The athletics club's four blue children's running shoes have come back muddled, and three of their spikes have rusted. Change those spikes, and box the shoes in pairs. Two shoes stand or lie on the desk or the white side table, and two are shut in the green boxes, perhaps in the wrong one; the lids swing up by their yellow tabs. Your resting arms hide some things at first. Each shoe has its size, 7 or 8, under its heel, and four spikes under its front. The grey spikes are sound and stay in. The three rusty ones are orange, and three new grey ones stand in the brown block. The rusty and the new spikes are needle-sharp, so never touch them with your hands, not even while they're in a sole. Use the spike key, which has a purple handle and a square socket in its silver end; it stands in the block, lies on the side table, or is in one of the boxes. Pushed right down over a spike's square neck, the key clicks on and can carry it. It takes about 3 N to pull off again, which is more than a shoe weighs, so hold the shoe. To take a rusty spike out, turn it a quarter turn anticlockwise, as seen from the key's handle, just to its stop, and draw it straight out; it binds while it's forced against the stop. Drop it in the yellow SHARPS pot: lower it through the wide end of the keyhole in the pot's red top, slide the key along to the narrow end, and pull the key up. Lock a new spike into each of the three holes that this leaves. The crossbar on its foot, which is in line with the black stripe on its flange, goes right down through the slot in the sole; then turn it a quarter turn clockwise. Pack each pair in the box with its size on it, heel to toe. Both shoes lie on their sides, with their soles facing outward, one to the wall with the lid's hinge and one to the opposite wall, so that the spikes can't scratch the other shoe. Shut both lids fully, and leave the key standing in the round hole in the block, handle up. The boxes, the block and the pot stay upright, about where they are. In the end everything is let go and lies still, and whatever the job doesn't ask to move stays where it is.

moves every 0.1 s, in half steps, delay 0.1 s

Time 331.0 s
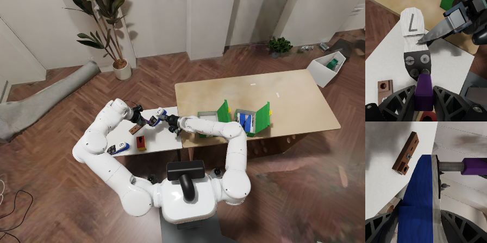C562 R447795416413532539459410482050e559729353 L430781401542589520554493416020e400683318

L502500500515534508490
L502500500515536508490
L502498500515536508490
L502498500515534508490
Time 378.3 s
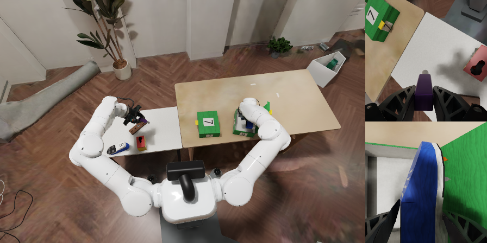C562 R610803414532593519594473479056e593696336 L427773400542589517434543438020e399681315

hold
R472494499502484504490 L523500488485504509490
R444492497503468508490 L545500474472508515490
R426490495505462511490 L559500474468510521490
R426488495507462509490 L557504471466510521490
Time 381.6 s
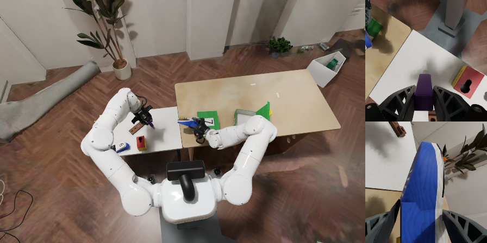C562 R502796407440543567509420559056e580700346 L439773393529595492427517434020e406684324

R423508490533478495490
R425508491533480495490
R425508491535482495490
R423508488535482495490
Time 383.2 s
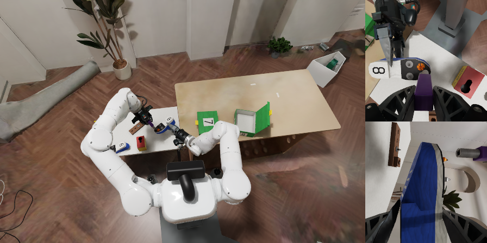C562 R461799404422503562489401491056e547727355 L439773393529595493427517434020e405685323

R480502496508496501490
R482500496508496501490
R488498497
R494500497
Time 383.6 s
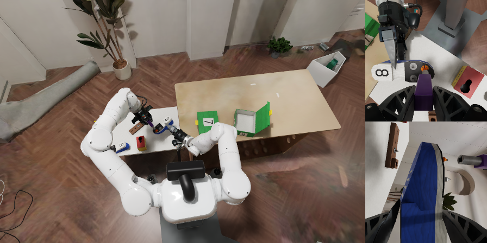C562 R459799403421500561490401486056e545729354 L439773393529596493427517434020e405685323

R496500498
R496500498
R496500498
hold
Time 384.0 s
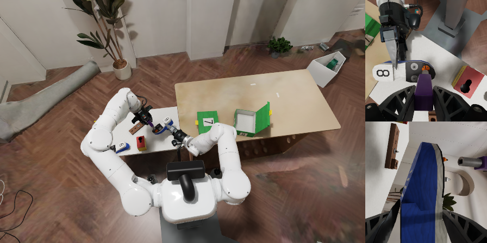C562 R458799403421499561490402486056e544729354 L439773393529596493427517434020e405685323

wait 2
L500506500500496500490
L500512500498492500490
L504516496496490500490
L504516496496488498490
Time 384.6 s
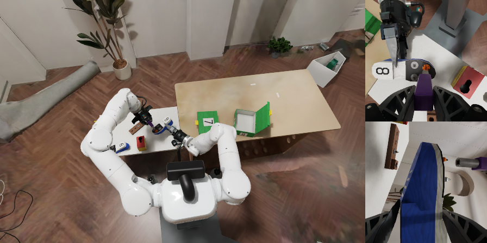C562 R458799403421499561490402486056e544729354 L438775394529596493430516430020e404686323

L506516497496488498490
L505512494498494500490
L504506496
hold
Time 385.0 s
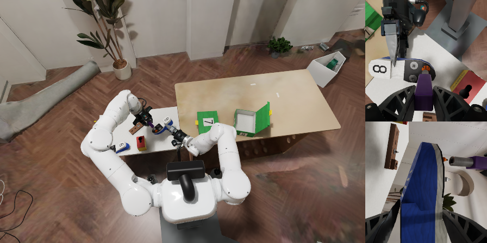C562 R458799403421499561490402486056e544729354 L439777393529595493434515427020e404686324

hold
hold
L502502498
L504504498
L504508498
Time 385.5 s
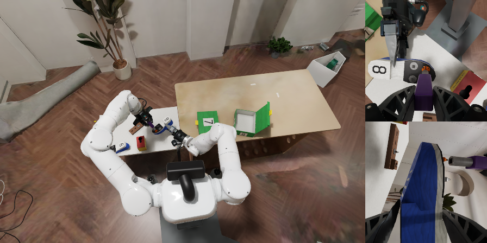C562 R458799403421499561490402486056e544729354 L439777393529595493434515427020e404686324

L504510498
L504512496
L504514496
L504510496
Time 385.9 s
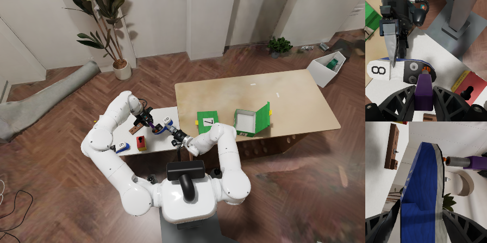C562 R458799403421499561490402486056e544729354 L440779393530595494434516427020e404687324

L502506496
hold
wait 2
L504506498
L506512499
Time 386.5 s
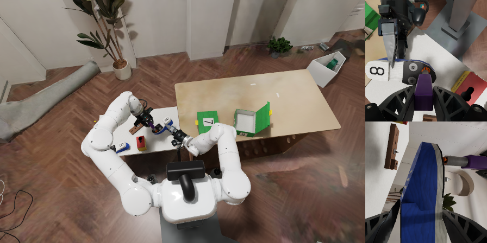C562 R458799403421499561490402486056e544729354 L440779393529595494434516427020e404687324

L506516499
L508518497
L506512499494484501490
L502506498490470501490
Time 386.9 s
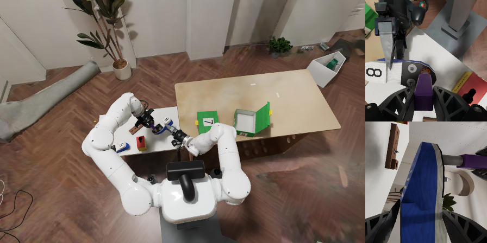C562 R458800403421500561490402486056e544729354 L441782393529595493437514424020e405688325

L502504498490466501490
R498496498 L500502498490466501490
R498496498 L498502498490466503490
R498496498 L498502498490466503490
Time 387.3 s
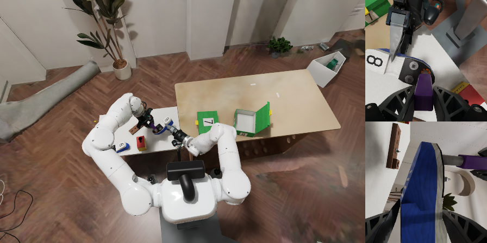C562 R459800403421500561489402486056e544729354 L441783393530595494458507409020e405687325

R498496498 L498502498490466503490
R498496498 L498502498490466503490
R498496500 L498502498490466503490
L498502498490466503490
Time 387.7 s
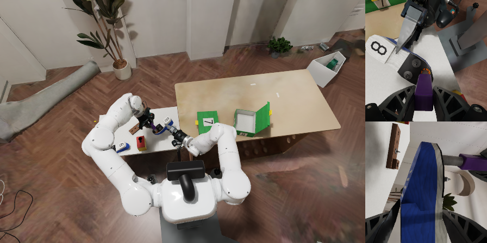C562 R459800403421500561489402486056e544729354 L441782392530595494482499402020e405687325

L498504498490466501490
L498504500490466501490
L498504500490464503490
L498502500490464503490
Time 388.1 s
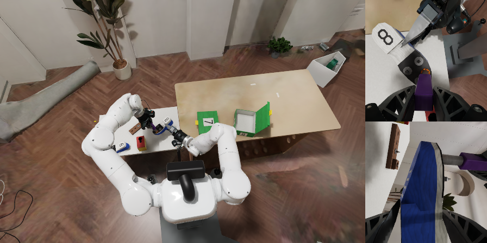C562 R459800403421500561490402486056e544729354 L441782392530595494508491401020e405686324

L498502500492466503490
L498504502492466503490
L496504502492466503490
L496504502492466503490
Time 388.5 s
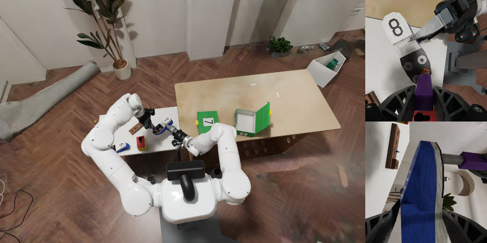C562 R459800403421500561490402486056e544729354 L441782391530595494532484407020e405686324

L496502502492466503490
L496502502492466503490
L498502502492464503490
L498504502492464503490
